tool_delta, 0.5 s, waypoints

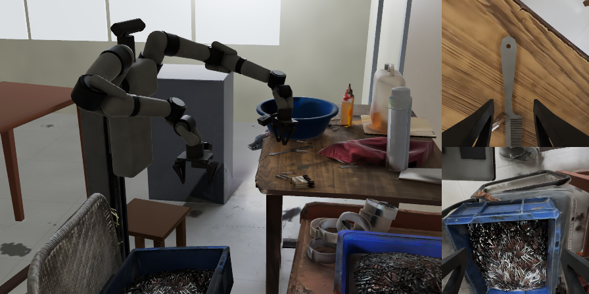R -78 679 1535, 4 100 -1, 95 -4 -31, 89. L 238 670 1906, -6 100 -2, -45 -1 89, 38. Camera 719, 0 34 94, 100 0 0

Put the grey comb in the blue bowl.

R500500500500500500500 L495499539500500500501
